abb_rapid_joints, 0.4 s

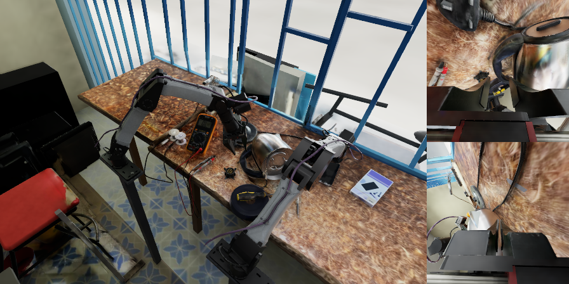R joints -4 144 117 -43 -49 27, 517 -217 48, 28 73 -62, -23 -58 -78, 3. L joints -39 125 102 -45 8 -80, 354 -42 81, 20 -34 -92, 59 -70 39, 47. Camera -278 -458 853, 54 48 -70, 67 -75 0
T_ROB_R: MoveAbsJ [-4.1,143.9,116.9,-42.8,-48.5,26.7], vmax, fine, tool0;
T_ROB_R: g_MoveTo 3.1;
T_ROB_L: MoveAbsJ [-39.0,125.1,102.4,-45.4,8.4,-79.9], vmax, fine, tool0;
T_ROB_L: g_MoveTo 46.7;

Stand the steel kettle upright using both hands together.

T_ROB_R: MoveAbsJ [-3.5,142.7,117.4,-46.2,-52.2,24.2], vmax, fine, tool0;
T_ROB_R: g_MoveTo 0.0;
T_ROB_L: MoveAbsJ [-40.8,128.5,99.9,-38.2,6.7,-83.8], vmax, fine, tool0;
T_ROB_L: g_MoveTo 47.7;
